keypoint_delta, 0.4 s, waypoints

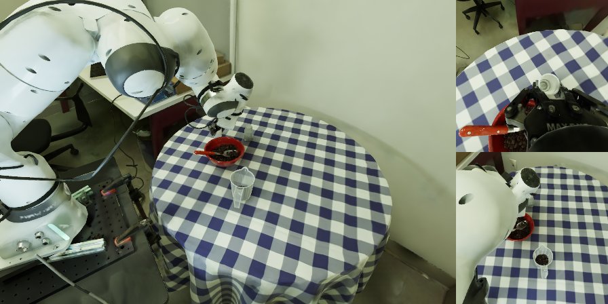R -48 620 854, -30 87 40, 79 0 61, 42. Camera 672, 0 65 76, 100 0 0

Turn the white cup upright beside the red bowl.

R511514499531497532468497482
